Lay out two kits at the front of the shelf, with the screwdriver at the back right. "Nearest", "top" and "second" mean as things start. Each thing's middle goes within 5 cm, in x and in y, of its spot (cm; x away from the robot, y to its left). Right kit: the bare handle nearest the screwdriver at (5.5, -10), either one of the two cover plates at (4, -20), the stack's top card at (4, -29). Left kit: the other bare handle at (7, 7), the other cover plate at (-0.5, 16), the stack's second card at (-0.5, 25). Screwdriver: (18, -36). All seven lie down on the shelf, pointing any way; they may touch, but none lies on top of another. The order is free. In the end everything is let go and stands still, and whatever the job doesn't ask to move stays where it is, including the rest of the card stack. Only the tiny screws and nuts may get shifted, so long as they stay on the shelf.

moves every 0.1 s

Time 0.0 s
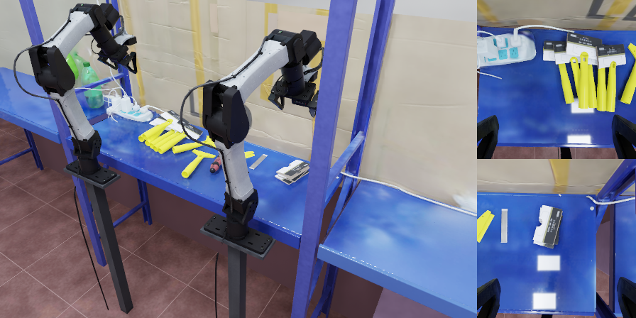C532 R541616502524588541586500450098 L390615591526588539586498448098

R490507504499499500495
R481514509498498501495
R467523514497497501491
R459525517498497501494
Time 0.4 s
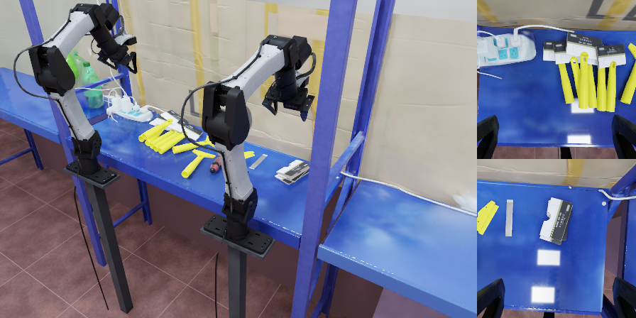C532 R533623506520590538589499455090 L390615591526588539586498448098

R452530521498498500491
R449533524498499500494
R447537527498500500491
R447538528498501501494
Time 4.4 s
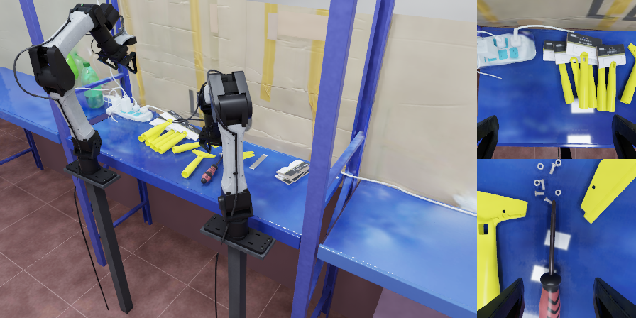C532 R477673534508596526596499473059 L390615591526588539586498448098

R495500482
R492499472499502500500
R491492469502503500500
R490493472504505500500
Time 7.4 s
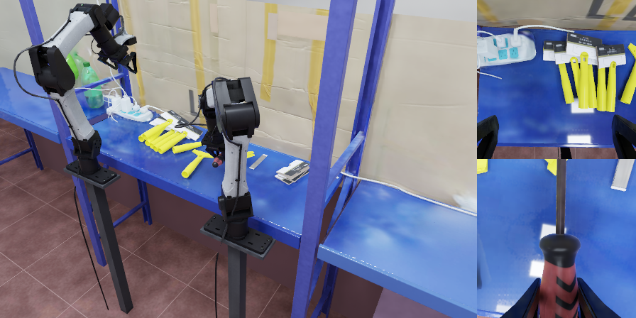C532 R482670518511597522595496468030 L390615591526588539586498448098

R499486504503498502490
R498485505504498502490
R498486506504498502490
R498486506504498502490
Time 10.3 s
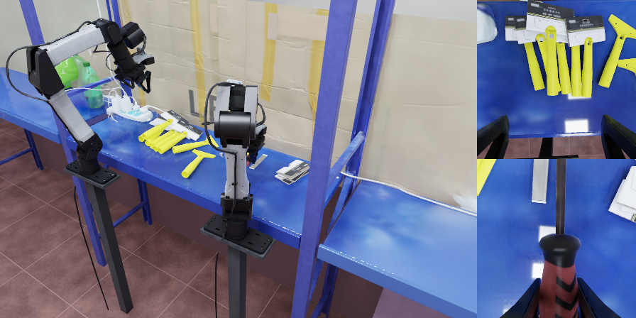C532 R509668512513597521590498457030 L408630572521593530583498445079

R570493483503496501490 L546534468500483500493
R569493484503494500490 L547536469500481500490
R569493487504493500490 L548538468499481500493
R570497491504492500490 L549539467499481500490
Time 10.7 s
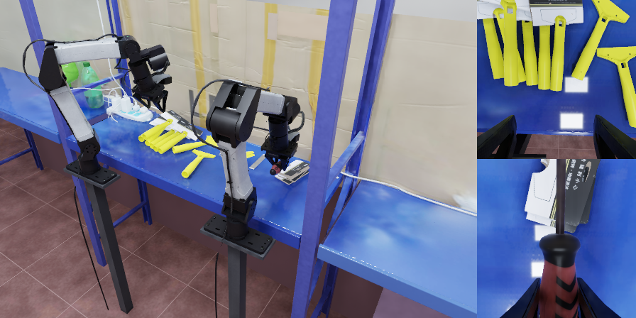C532 R534669503512598518587498451030 L424643558515595527587501451066

R573498496505493499490 L550538466499482499493
R559514501506493498490 L551539465499483499490
R544528504507493497490 L551538465498484499493
R524535508507493497490 L549537470499485499490
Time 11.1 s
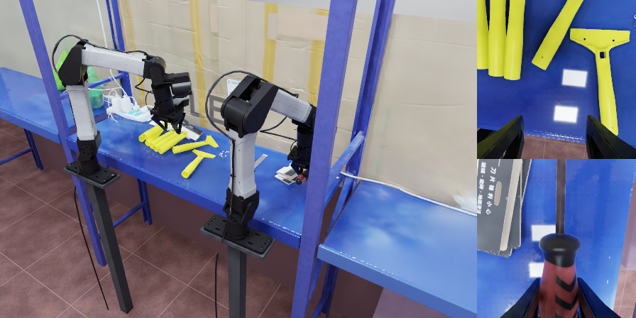C532 R552677499511598517587499450030 L439658544507597524591504459053

R512538510506494498490 L547534475499486497493
R508528511506495497490 L537533484499489497500
R509519513507496496490 L528532491499491497500
R508507512507497496490 L520526497500493497500
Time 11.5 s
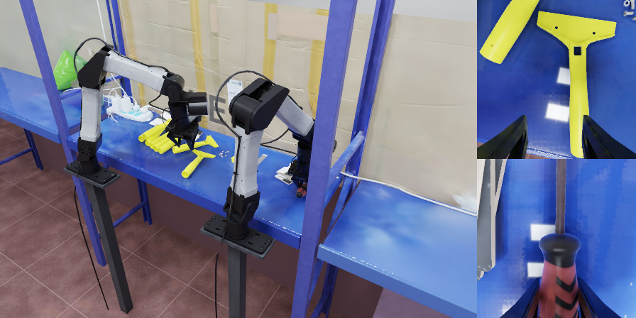C532 R552688498511598518588499453030 L450670538505597523595503468048

R507501511506498497490 L515521500500496497500
R507500511506498497490 L508514500
R507500511506498498490 L502509500
R507500511506498498520 L498507500
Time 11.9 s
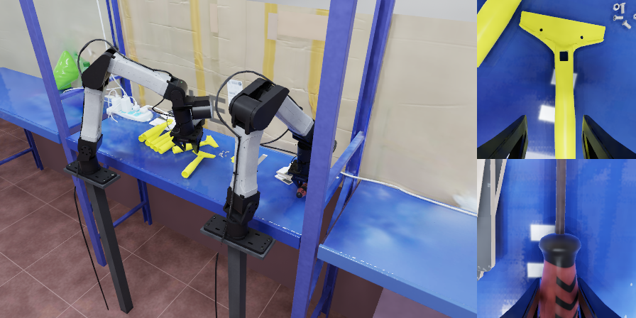C532 R552688498511598518588499453030 L453673538508597523595499469048

R507500511506498497520 L497506500
R507500511506498498518 L495506500501499503500
R503499507505498499500 L495506500501499503500
R501500505504498500500 L495506500501499503500
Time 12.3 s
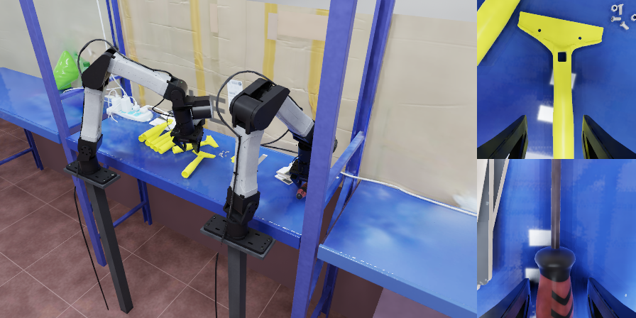C532 R554688500514597521588498453048 L454673538509597523595498470048

R499500504503498501500 L495506500501499503500
R499488504503498501500 L495506500501499503500
R499475503502498501500 L495506500501499503500
R499456504502500500500 L495506500501500503500
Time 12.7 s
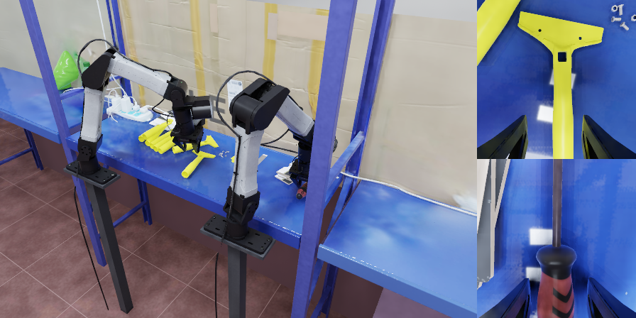C532 R554686500512597520588498453048 L454673538509597523595498470048

R500438506503502499500 L495506500501500503500
R487431516502509496515 L494506500501500503500
R470434524499516496515 L494506500501500504500
R454460531496521497519 L494506500501500504500
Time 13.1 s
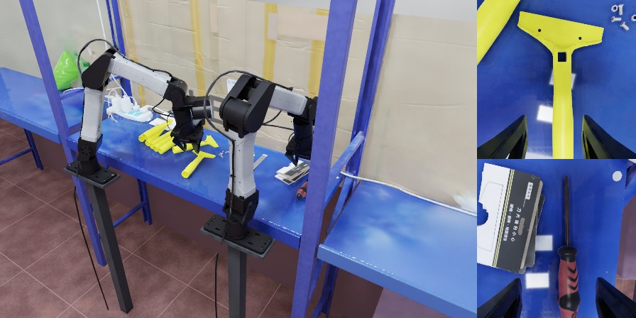C532 R550668509519596521586494449066 L454673538509597523595498470048

R452482530495525497512 L495505500501500503500
R469506521496525497516 L494505500501500503500
R487520516497524497511 L494505500501500503500
R504522510499519497506 L495505500501500503500
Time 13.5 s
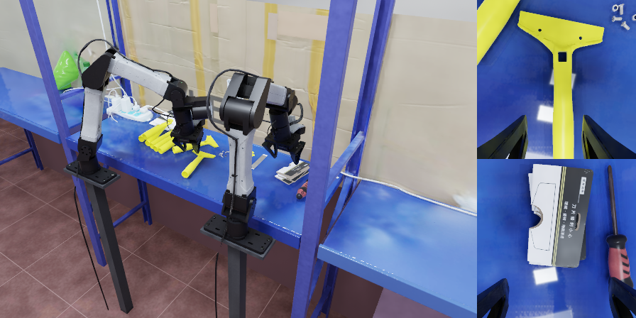C532 R537670517523597511576490435084 L454673538509597523595498470048

R509519508501513496500 L495505500501500503500
R507509506503507497500 L495505500501500503500
R505502505503503497500 L495505500501500503500
R504498505502501498500 L495505500501500503500
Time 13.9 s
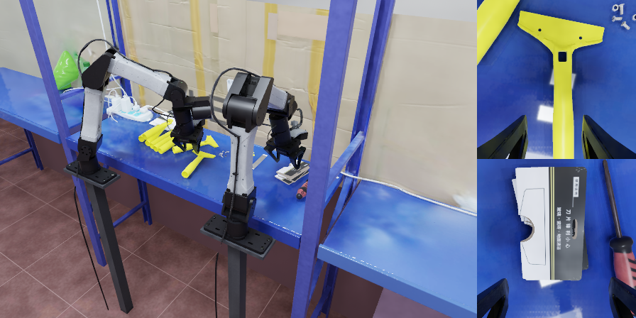C532 R539674517526596510570489430085 L454673538509597523595499470048

R503498503 L495504500501500503500
R502499502 L495504501501499503500
R501499502 L496502501
R502499502 L497501502
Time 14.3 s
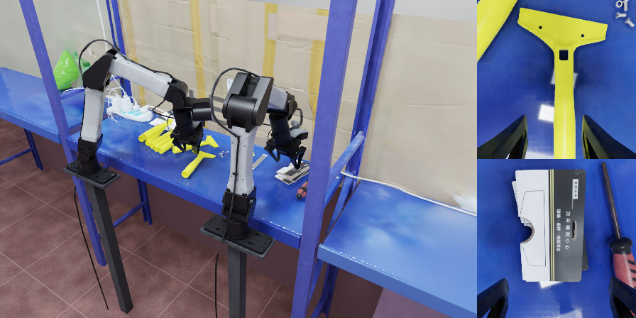C532 R539674518526596510570489429085 L453674537507597523595500470048

R502499502 L498500502
R501499502 L498500502
R501499502 L498500502
R501499502 L498500502
R501499502 L498500502
R501499502 L498500502
R501499502 L498499502
R501499502 L498499501
R501499501
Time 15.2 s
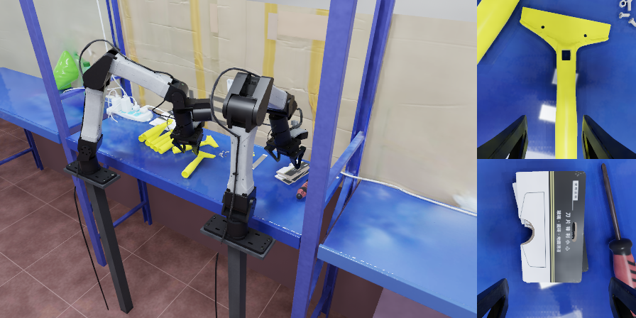C532 R539674518526596510570488429085 L453675538506597523596501471048

R501499501
R501499501
R501499501
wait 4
R502504504 L504506501
R504510507 L508514501
R506516510 L511523501
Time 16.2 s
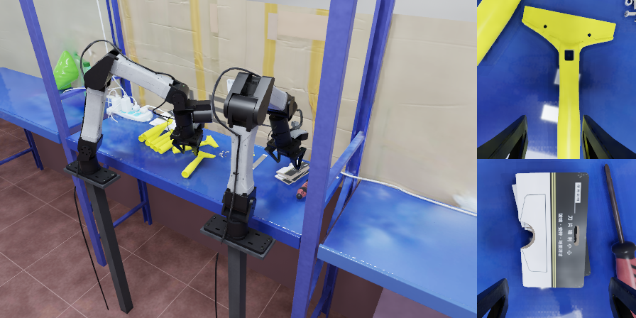C532 R540676519526596510570488429085 L453677538504597524596503471048

R506519510501501500500 L513529502
R505518509 L512528502
R504517506 L509526502
R502515502 L508521502500501497500
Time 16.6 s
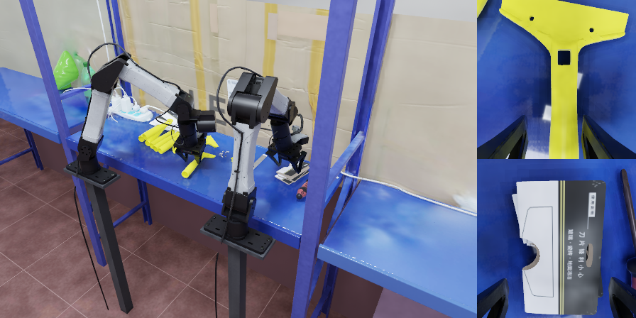C532 R541681521526596510570488429085 L454685538503597524596504471048

R501514500 L507517502500501497500
R501509499 L507510501500501497500
R501505499 L505506501
R501503498 L504503502
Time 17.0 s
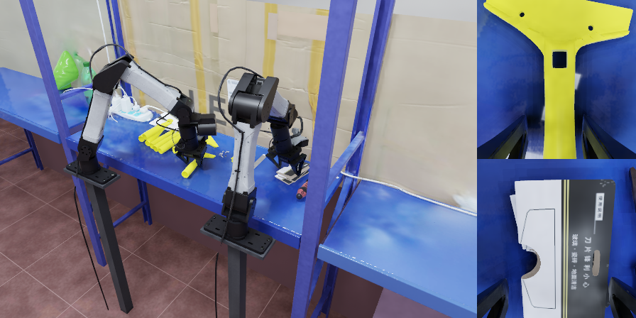C532 R541683522527596511570489429085 L455688538505597524596503471048

R500503498 L503503502
R500503497 L502503501
R499503497 L502503501
R500503496 L501503502
R500503496 L501503502
R500503496 L501503502
R499503497 L501503501
R499503496 L501503501
R499503497 L501503502
R499503497 L501503502
R499502497 L501503501
R500502497 L501503501
R500502497 L501503502
R499502497 L501503502
R499502498 L501503502
R499502498 L501503501
R500502497 L501503501
R500502497 L501503501
R499502497 L501503501
R499502498 L501503501
R499502498 L501503501
R500502497 L501503501
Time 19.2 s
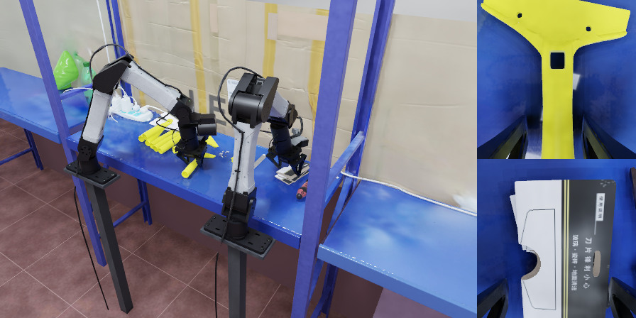C532 R541684522527596511570489429085 L456688538505597524596502471048

R500502498500501500460 L501503501500501499460
R499502498500500500460 L501503501500501499460
R499502498500500501460 L500503501500501500473
R500501497499501501460 L498503501500501501477
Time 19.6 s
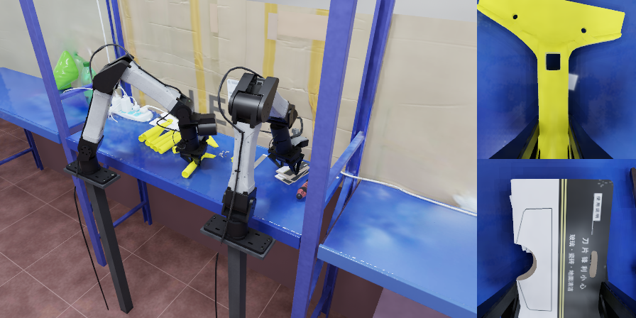C532 R542684522527596511570489429065 L457688538507597524596500471024

R500501497499501501460 L498503501500501501477
R499501497 L498502501500501501477
R499492497 L501494498
R499483497 L504486495
R497470494 L507470494
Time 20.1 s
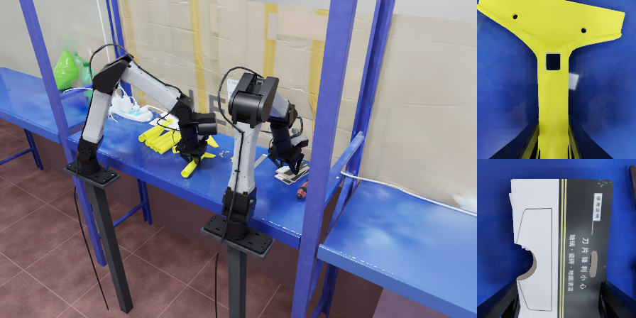C532 R541683521526596510570488429065 L457686537506597524596501470024

R496457492 L509457493
R491452484 L510453491
R487453476 L509453489
R485465472 L508460488
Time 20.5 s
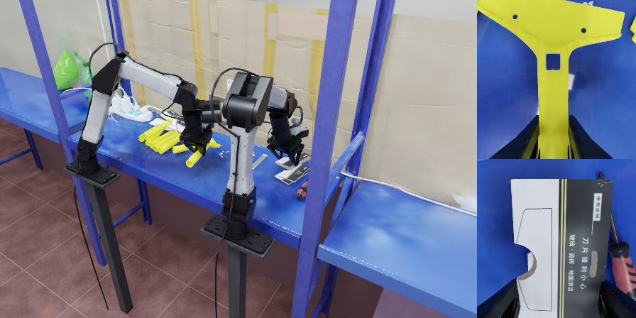C532 R540671518527595512569489429065 L463673534510597524595498469024

R485476472 L507470488
R488489478 L499487493500499504490
R491496485 L495496497500498505490
R494498491 L494499500500498504490
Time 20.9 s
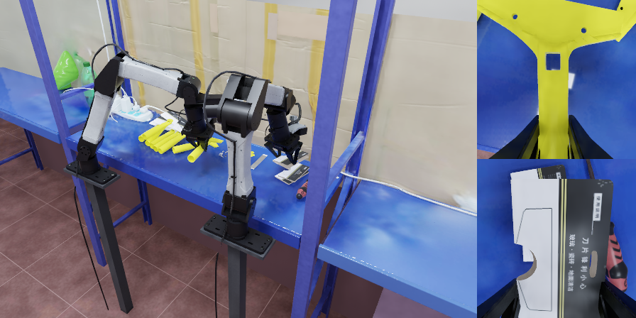C532 R537667513527596511569489428065 L464668532507597524595500469024

R495497494 L498498500
R496497495 L501496500
R496496496 L502496500
R496496496 L502496500
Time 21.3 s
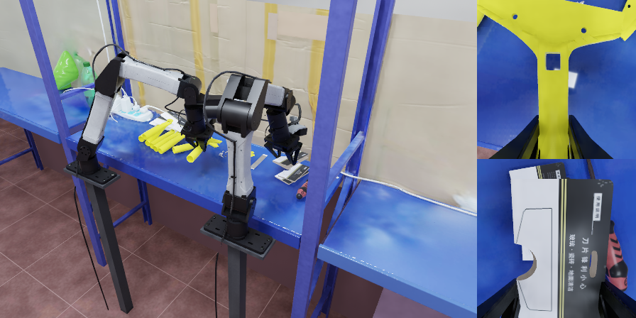C532 R537667513527596510569489428065 L463668532505597524595502470024

R496496496 L502496500
R496496496 L502496500
R497496496 L502496500
R497496497 L502496500
R498497498 L502496500
R499498499 L502497500
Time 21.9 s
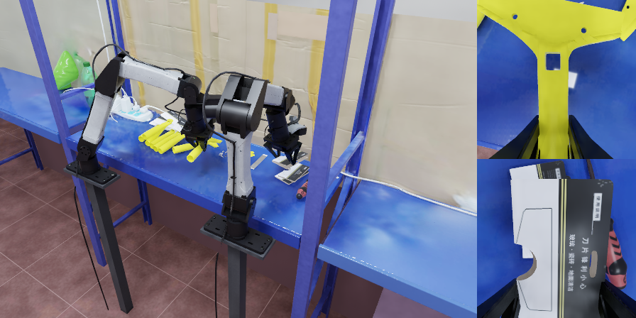C532 R536667512527596510569489428065 L463668532506597524595502470024

R499498499 L502498500
R499498499
R499498499
R499498499
R499498499
R499498499
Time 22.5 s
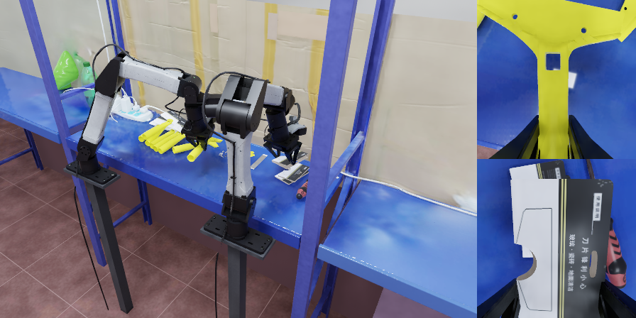C532 R536666512527596511569489428065 L464667532506597524596501470024

hold
hold
hold
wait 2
R494500491501497500490 L508500493500502500490
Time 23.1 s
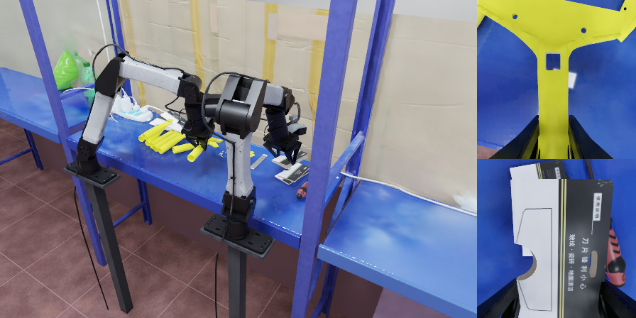C532 R536666511527596511569489428065 L464667532506597524596501470024

R488500480501495500490 L517500486500503500490
R481499467501491501490 L528501476500506500490
R477498462502488501490 L533502469500507500490
R471505454502485503490 L534512466500508501490
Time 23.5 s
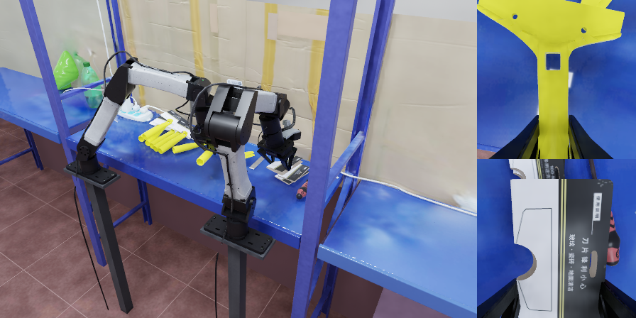C532 R530666500526595515574490433065 L475667524510597523594499465024

R468513448501483504490 L535521466500509502490
R473530458500483504490 L523536476500508503490
R481543472500483504490 L513546485500508503490
R490547489500487503490 L503545494500505502490
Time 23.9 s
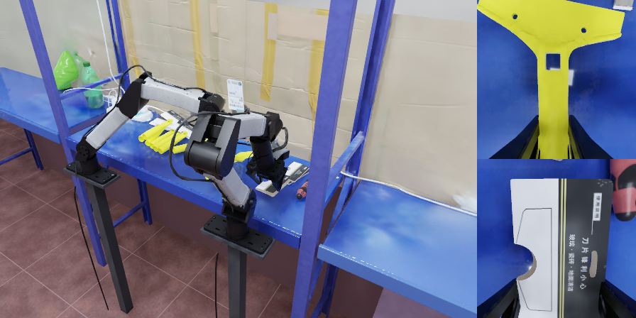C532 R520677484520597516583492444065 L482678516508597523591503458024

R498542503502491501490 L504541497500504500490
R503528513505495499490 L506533498499503498490
R506520516506497499490 L507527498499503498490
R506510515506498499490 L506517499499503498490
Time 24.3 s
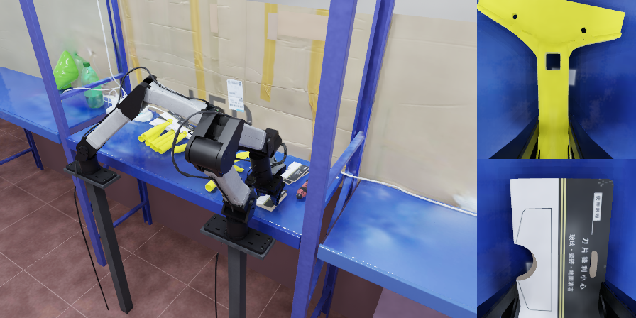C532 R520687483520597516585491448065 L482687516508597523590503457024

R505504513505498499490 L504511498499502498490
R502502509503498500515 L502507499499502499519
R501502506502498501515 L499507499499502500519
R501502504501499501514 L499507499499502501517
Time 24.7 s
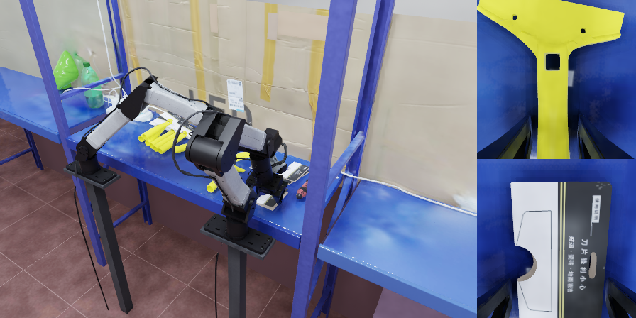C532 R521687485521596519585492448079 L483688516510597523590501457041

R500502503 L498507499
R500502503 L498506499
R500502503 L498507499
R500491503 L498495498
R500479503 L498485498
R500461503 L499468498
R501447506502500501500 L499454499499503500500
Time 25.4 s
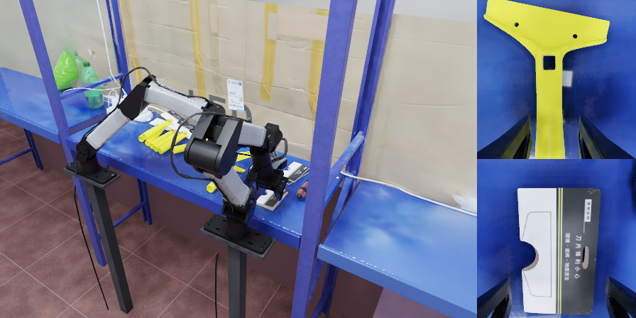C532 R521680486521596520585492448079 L484683516511597523590500457042

R495445518500505503500 L489446508499508501500
R487450528497509506500 L478443517500512503500
R478472545495512508494 L463453534500516503500
R477492555494517508494 L454463549499517501500
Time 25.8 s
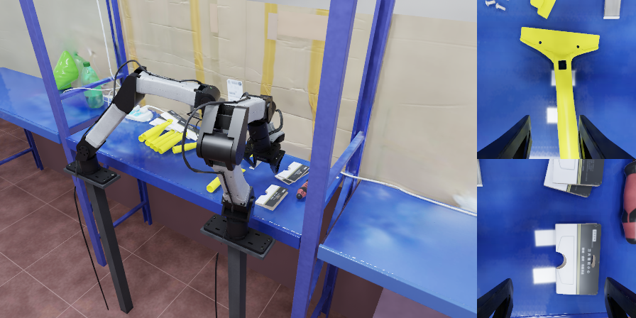C532 R516665499518596519584495446075 L478670521510597523586503449042

R476506562494520507490 L450477558498518500500
R479506568497522505493 L459485557498520497500
R481503575500522504490 L467490553497522495500
R481504576501522504493 L468492550497524494500
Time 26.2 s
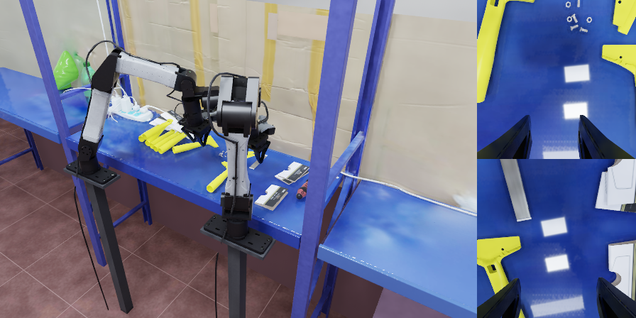C532 R508668520514599510575497433063 L459666542508598520579506439042

R480506575500521504490 L468491549498524494500
R478507572499519504493 L468490549498524493500
R480514562497518505490 L475496544499524493505
R482520553496516505493 L480504540499523493505
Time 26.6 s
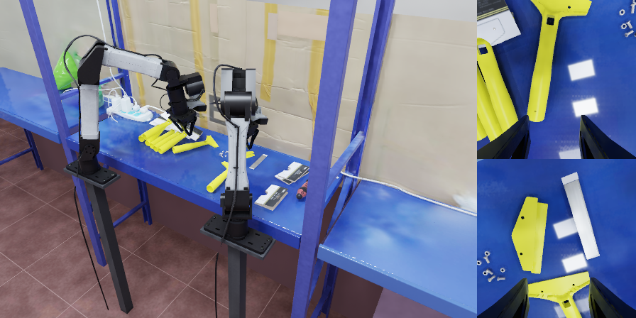C532 R501671545512599510563500422050 L446666560511598516569504428045

R488529535495513505500 L493516526499520494500
R492535523495511504500 L504523516499518494500
R496532512496507503500 L513520506500514493500
R497527511498504502500 L516519502500510493500
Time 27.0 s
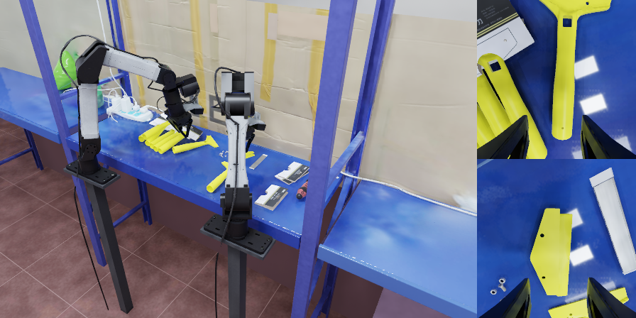C532 R499680551510599504555498416048 L443672566514598514560503420046

R498517511 L514513500500507494500
R498511510 L511508500499505495500
R498508508 L509503499499504495500
R498508506 L507502498499503496500
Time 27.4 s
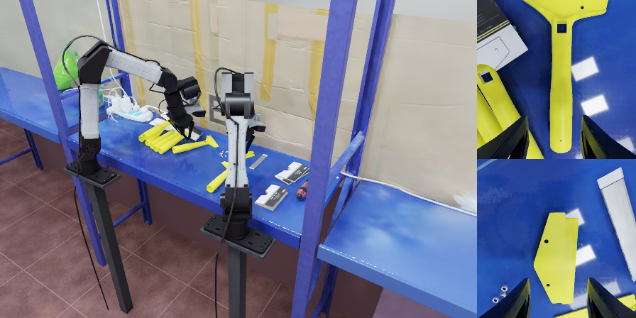C532 R499681553510599505554498416048 L445674567516598514558503418046

R499508506 L506502498499503496500
R499508505 L506502498499503496500
R499508505 L505502498499503496500
R498508505 L505502498499503496500
R499508505 L505503498499503497500
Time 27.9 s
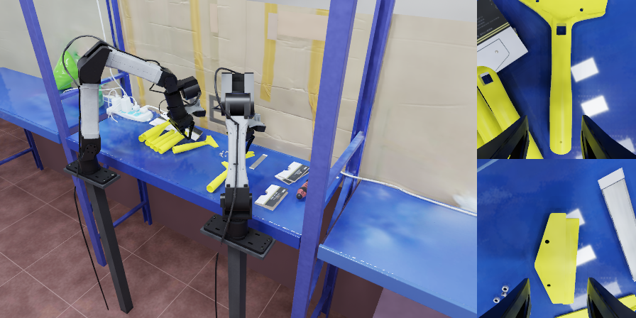C532 R499681553510599505554499416048 L445674567516598515558503418046

R499508505 L504503497499502497500
R498508505 L504503497498502497500
R499508505 L504503497498502497500
R499508505 L504503497498502497500
R499508505 L504503497498502497500
R499508505 L504503497498502497500
R499508505 L504503497498502497500
R499507504 L504503497499502497500
R499504502 L504503497499502497500
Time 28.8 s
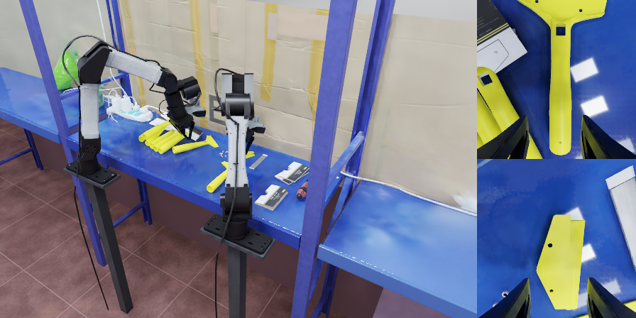C532 R499683554509599504554498416048 L445674567517598514558502418046

R500501502 L504502498499502497500
L504502498499502497500
L503501498499502497500
L503502498499502498500
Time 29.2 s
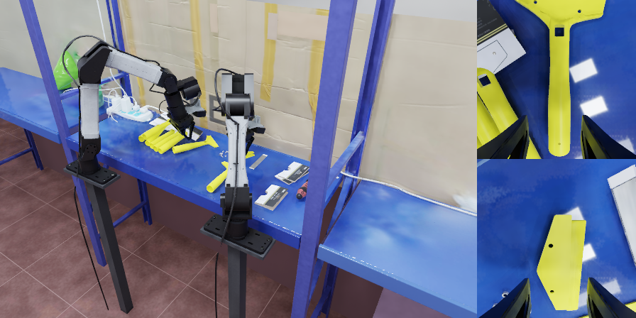C532 R499683554509600504554498416048 L445674567517597514557502418046

L502502498499502498500
L502501498499502498500
L502501498499502498500
L502501499499502498500
L502501499499502498500
L502501499
L502501499
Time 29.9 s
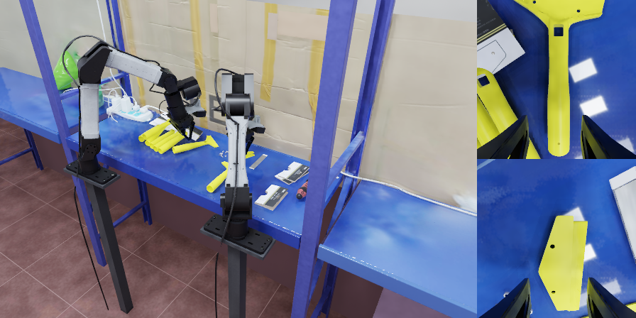C532 R499683554509600504554499416048 L446674566518597514557501418046

L502501499
L502501499
hold
hold
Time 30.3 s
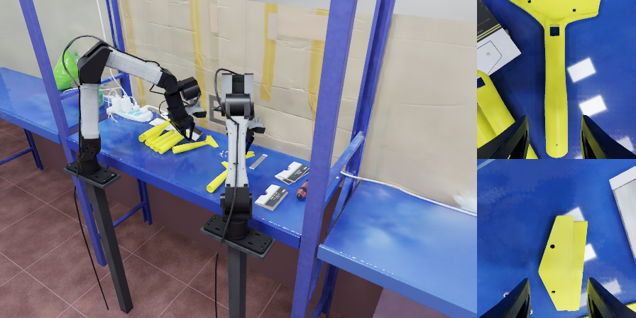C532 R499683554509600504554499416048 L446675566518597513556500417046

hold
hold
hold
hold
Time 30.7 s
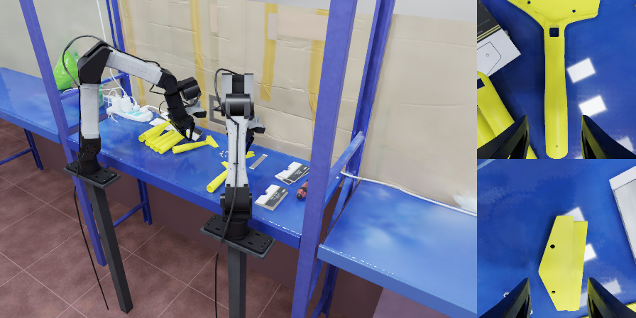C532 R499683554509600504554499416048 L446675566519597513556500417046

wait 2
R499502501500500501500 L504506503
R499505503499501502500 L508512505
R499508504498501503500 L510521507
R499510504498500503500 L511529507
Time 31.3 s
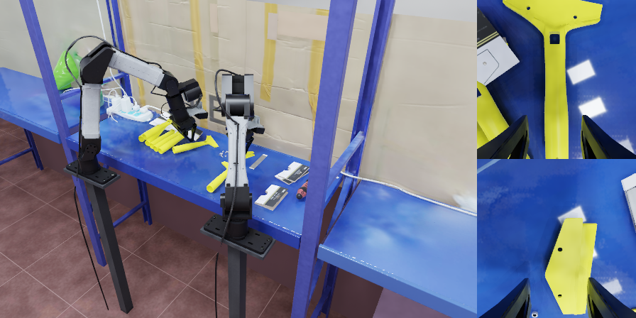C532 R498685556507600504554499416048 L448678567519597513556500417046

R500510501 L509530505
R501510499 L507527504
R501508500 L505521503
R501508499 L505517502
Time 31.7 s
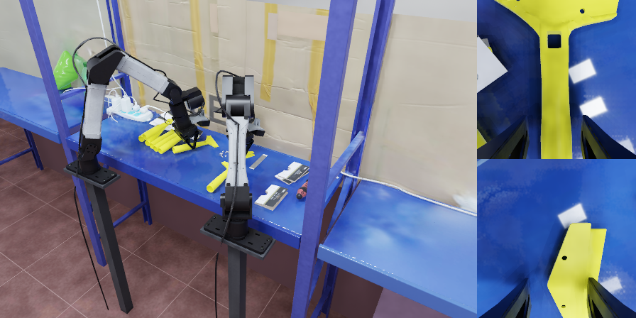C532 R498687556506600503554500416048 L449686568519597513556500417046

R501507498 L504511502
R501506497 L503507501
R501506495 L502505500
R501506494 L501505500
